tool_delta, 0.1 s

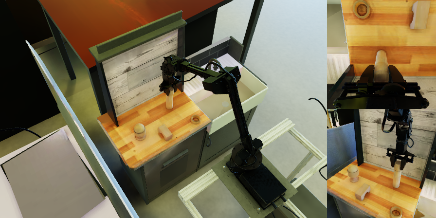R 26 875 744, 1 100 -3, -82 0 -57, 28. Camera 990, 0 80 60, 100 0 0

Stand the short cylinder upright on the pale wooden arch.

R514517477500495500490
